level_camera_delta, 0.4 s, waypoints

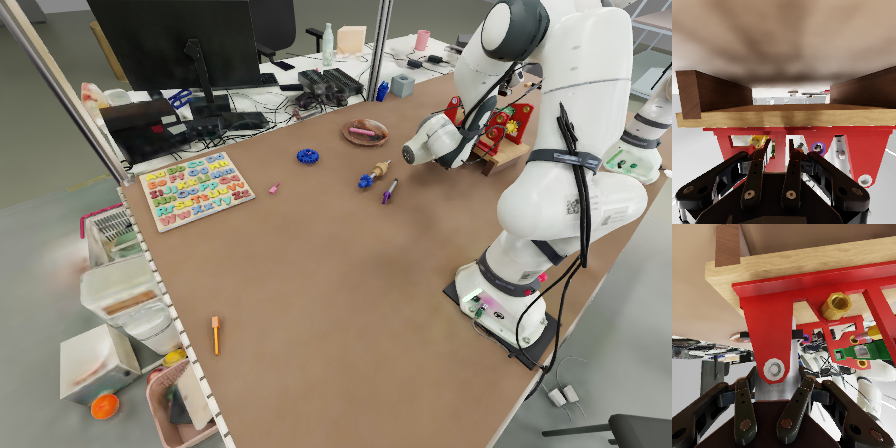R 598 478 1150, -76 38 -53, 53 -12 -84, 65. L 579 551 970, 85 2 53, -53 -1 85, 32. Camera 669, 5 76 65, 100 -7 0

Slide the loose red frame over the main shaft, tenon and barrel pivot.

R500500500500500500460 L511496506491498511500
